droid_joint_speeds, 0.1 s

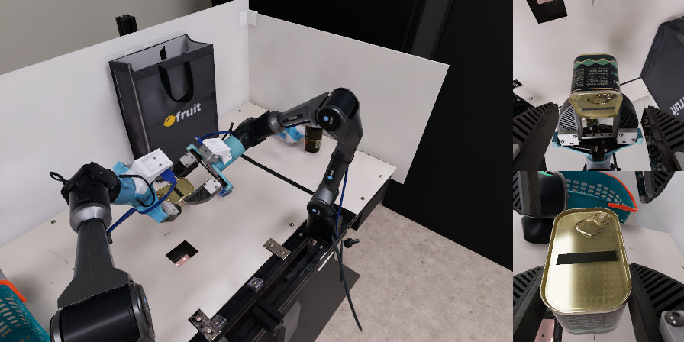R joints 10 83 -42 -94 -61 40, 262 -18 192, 17 92 -34, 95 -6 32, 53. L joints -27 76 -67 -35 58 87, 255 39 228, 22 -65 -73, 93 -8 35, 80. Camera -284 332 804, 49 -57 -66, -76 -65 0

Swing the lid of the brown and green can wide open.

[0.01, 0.00, 0.01, 0.02, 0.00, -0.02, 0.88, 0.00, 0.00, -0.01, -0.01, 0.01, 0.00, 0.17]
